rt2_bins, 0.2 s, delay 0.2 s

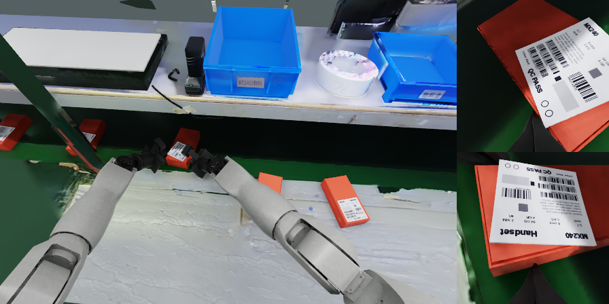R 680 211 13, 52 61 -59, 84 -51 21, 0. L 708 321 27, 64 -52 -56, -73 -64 -23, 0. Base. Head 0 55. Camera 160 61 826, 57 0 -82, -1 -100 0

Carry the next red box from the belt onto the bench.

0 128 127 131 128 128 128 255 128 127 132 128 128 128 255 128 128 128 128 128
